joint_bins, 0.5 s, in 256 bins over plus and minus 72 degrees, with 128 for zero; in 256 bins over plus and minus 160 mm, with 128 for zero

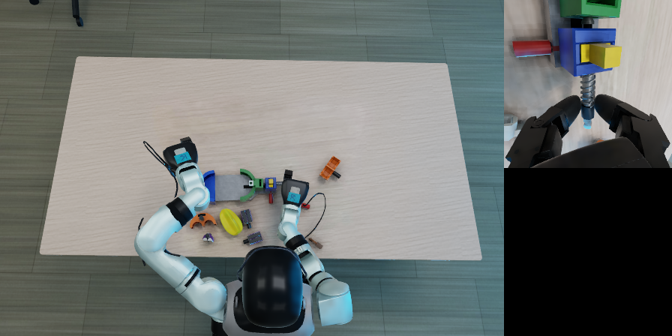R joints -36 4 21 39 -72 39 -29, 365 -70 52, 47 2 -88, 88 8 47, 15, tips -10 71 124, -9 93 122, -47 42 56. L joints -110 72 -94 -10 -14 71 -17, 351 232 256, -1 0 -100, 98 19 -1, 94, tips 19 25 124, 20 136 130, 46 40 54. Camera 59 57 1200, 30 0 -95, 3 -100 1

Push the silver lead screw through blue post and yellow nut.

127 128 128 127 127 129 130 0 128 128 128 128 128 128 128 128 128 128 128 128 128 128 128 128 255 128 128 128 128 128 128 128 128 128
